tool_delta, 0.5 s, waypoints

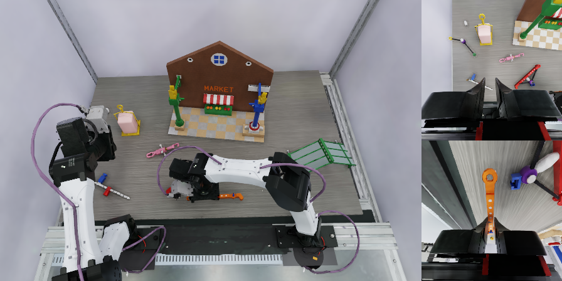R -4 916 296, 1 100 -2, -5 2 100, 12. L -337 729 402, 0 65 76, 100 -1 1, 22. Camera 966, -2 87 50, 100 2 0

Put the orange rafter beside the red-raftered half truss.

R412634485500501558488 L500500500500500500501
